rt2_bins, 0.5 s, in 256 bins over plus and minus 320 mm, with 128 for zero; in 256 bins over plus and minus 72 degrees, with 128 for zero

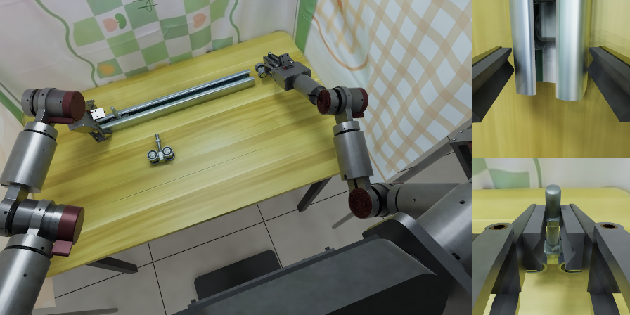R 648 -307 111, 86 2 -51, 2 -100 -1, 12. L 652 266 28, 34 -16 -93, -94 -2 -34, 59. Camera 20 40 954, 37 -14 -92, -34 -94 0

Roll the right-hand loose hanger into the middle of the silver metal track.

0 130 129 121 128 128 128 255 128 128 128 128 128 128 96
